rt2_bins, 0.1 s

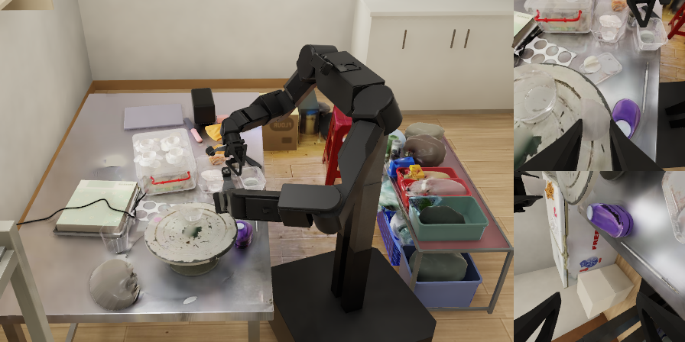R 327 -134 175, 2 86 -50, 0 -50 -86, 77. L 446 75 197, -4 -75 -66, -100 8 -2, 27. Camera 835 1418 1278, -29 -77 -56, -94 35 0

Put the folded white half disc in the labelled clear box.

0 136 138 135 151 127 129 57 116 118 130 108 130 129 197
